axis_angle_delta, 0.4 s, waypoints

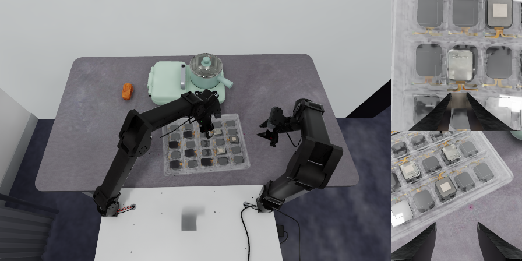R 280 -309 126, 24 57 -79, 92 -39 0, 43. L 338 -102 51, 4 -38 -92, -99 -12 0, 16. Camera -145 -11 916, 48 -3 -88, -3 -100 2

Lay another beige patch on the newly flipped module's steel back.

right position: 0.0 0.0 0.0; rotation: -0.08 0.99 -0.10 0.1; gripper: 4.3
left position: -0.1 -0.7 0.4; rotation: -0.85 -0.33 -0.41 1.8; gripper: 1.0
